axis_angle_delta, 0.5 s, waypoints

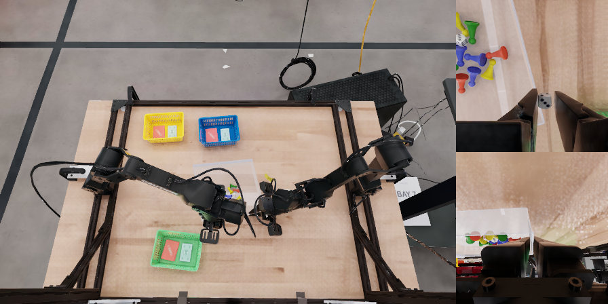R -96 -73 32, -12 77 -63, -99 -13 2, 2. L -122 49 79, -3 -11 -99, -99 11 2, 9. Camera -315 5 1036, 41 1 -91, 1 -100 -1

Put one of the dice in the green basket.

right position: 0.0 0.0 0.0; rotation: -0.14 0.90 0.41 0.1; gripper: 0.0
left position: -8.0 15.2 1.6; rotation: 0.59 -0.23 -0.77 10.5; gripper: 0.0
